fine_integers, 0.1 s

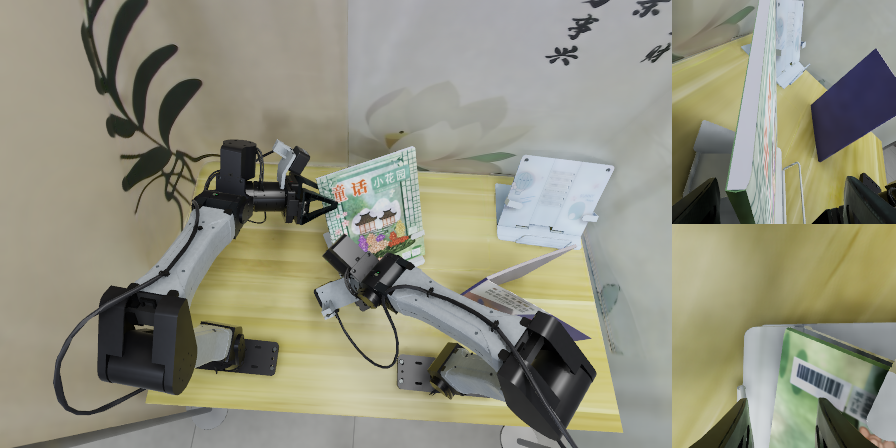R 178 -28 57, 26 12 -96, 80 54 28, 34. L 299 53 206, 22 -94 -28, -72 -35 61, 61. Camera -34 13 863, 39 2 -92, 9 -100 2
17758,-2820,5696,13916,25913,3408,3443,29928,5308,20591,18199,-6229,7657,6096

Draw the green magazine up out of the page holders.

19718,-1243,6259,13605,23570,6182,3510,30693,4586,19676,18334,-6010,7620,6209
